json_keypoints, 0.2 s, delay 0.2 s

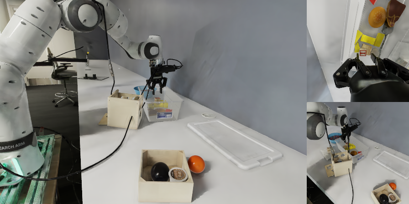R 680 269 82, 8 2 -100, -100 -1 -8, 50. Camera 225 -662 366, 40 86 -32, 91 -41 3
{"arm": {"points": [670.6, 266.8, 201.4, 714.8, 269.4, 84.5, 644.6, 268.7, 79.1]}}

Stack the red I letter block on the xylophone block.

{"arm": {"points": [679.5, 269.3, 165.1, 723.6, 271.6, 48.2, 654.0, 271.0, 42.8]}}
